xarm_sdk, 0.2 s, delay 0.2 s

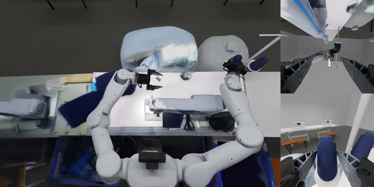R 635 -556 353, 85 -43 -31, -46 -89 -2, 50. L 498 -73 346, -7 -99 -15, 100 -6 -8, 77. Camera 145 18 1352, 26 5 -97, 1 -100 -5
right.set_servo_cartesian([635.4, -556.4, 353.0, -177.1, -71.7, -30.0])
right.set_gripper_position(514)
left.set_servo_cartesian([498.0, -72.8, 345.9, -153.1, 80.1, 113.1])
left.set_gripper_position(795)

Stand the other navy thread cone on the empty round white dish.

right.set_servo_cartesian([632.9, -554.9, 349.5, -176.7, -72.9, -29.9])
right.set_gripper_position(367)
left.set_servo_cartesian([497.8, -73.1, 345.8, -153.2, 80.1, 113.0])
left.set_gripper_position(798)
